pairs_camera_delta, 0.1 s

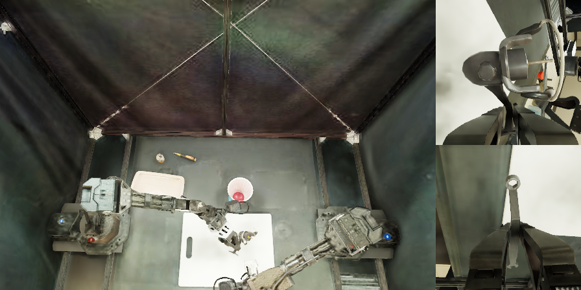R 129 481 1035, 11 41 90, -15 -89 43, 10. L 68 367 1083, 63 71 31, 43 1 -91, 9. Camera 1239, 0 -44 -90

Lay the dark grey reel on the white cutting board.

R: position x=-33 y=+3 z=+25 rotation rx=+0.4 ry=+2.6 rz=+2.5 grip=-10 | L: position x=+7 y=-8 z=+9 rotation rx=+5.6 ry=-3.2 rz=+2.0 grip=-9
